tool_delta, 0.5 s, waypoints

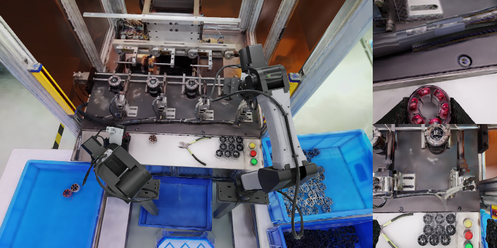R 196 648 469, 2 88 47, 100 1 -7, 94. L -265 932 423, 23 57 79, 97 -3 -25, 35. Camera 1076, 1 88 47, 100 -1 0

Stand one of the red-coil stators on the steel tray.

R500500500 L502497499502500501488
